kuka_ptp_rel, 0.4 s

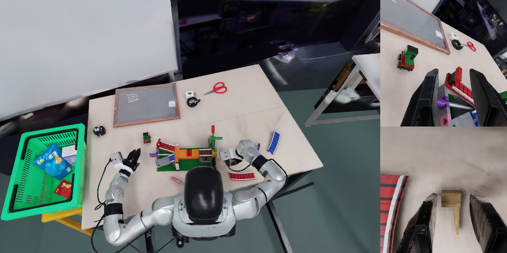R joints -49 -57 55 1 3 22 70, 273 -155 18, -3 25 -97, 98 18 2, 34. L joints 41 64 39 -16 -107 22 -16, 268 294 175, 95 -28 -17, -11 -76 64, 30. Camera -153 31 1095, 51 2 -86, -1 -100 -2

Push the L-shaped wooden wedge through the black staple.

R: PTP_REL {A1 -0.27, A2 0.01, A3 0.23, A4 0.15, A5 0.03, A6 -0.03, A7 0.05}
R: GRIP(30.3)
L: GRIP(30.0)
